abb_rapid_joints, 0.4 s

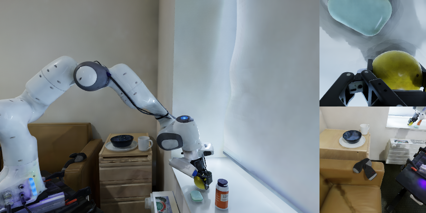R joints -49 50 4 -93 20 159 -48, 533 -533 18, 33 -10 -94, 31 95 0, 62. Camera -213 -853 482, 79 60 -13, 61 -79 1
MoveAbsJ [-48.8,49.8,3.6,-93.0,20.0,159.5,-48.0], vmax, fine, tool0;
g_MoveTo 62.4;

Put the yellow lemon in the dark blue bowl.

MoveAbsJ [-48.0,43.7,3.3,-98.7,20.1,159.1,-47.2], vmax, fine, tool0;
g_MoveTo 22.9;
